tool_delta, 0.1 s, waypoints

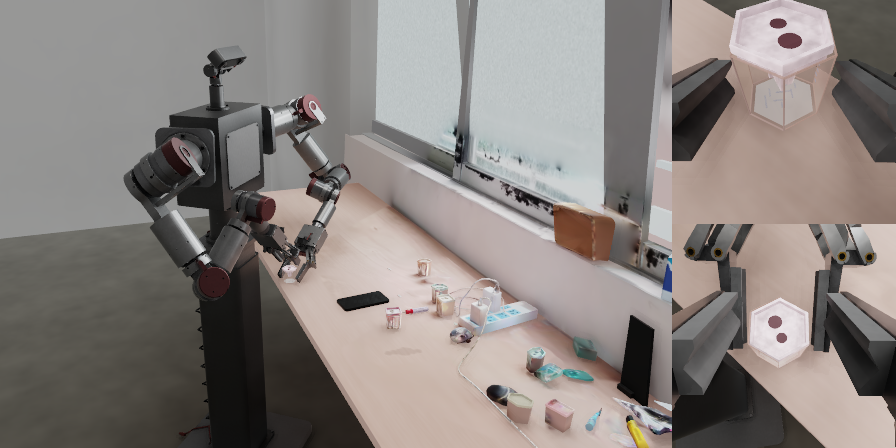R -149 791 1834, 32 75 58, 88 -1 -47, 49. L -149 852 1839, -41 53 -74, -87 0 49, 56. Camera 869, 0 34 94, 100 0 0

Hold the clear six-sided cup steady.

R513500480500501500502 L502500491499499500501
